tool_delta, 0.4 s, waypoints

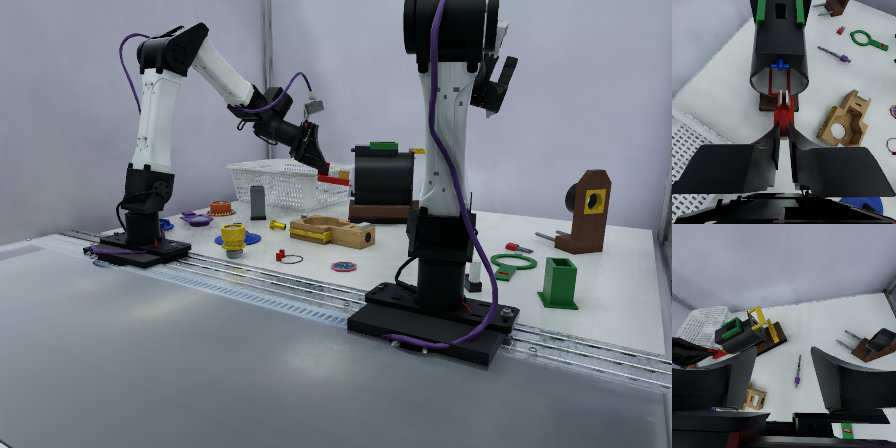R 265 -10 992, 38 22 90, 86 26 -43, 86. L -29 141 1217, 92 38 -7, -5 -7 -100, 11. Camera 284, 0 23 97, 100 0 0

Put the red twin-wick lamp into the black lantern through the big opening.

R500500500 L521495508503503506489
